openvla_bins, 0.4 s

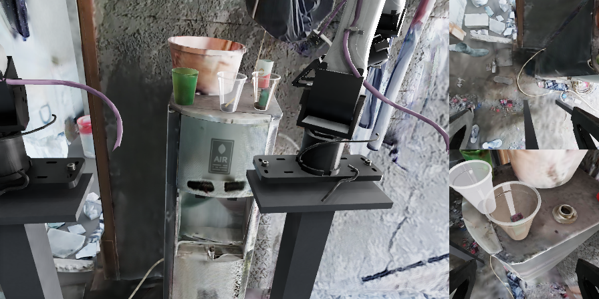R 194 -176 791, -82 26 51, 42 -34 84, 89. L -367 -335 549, -11 56 82, 99 -2 15, 90. Camera 279, 7 -89 -46

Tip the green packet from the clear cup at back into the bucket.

117 133 129 127 126 130 254 128 128 128 128 128 128 255
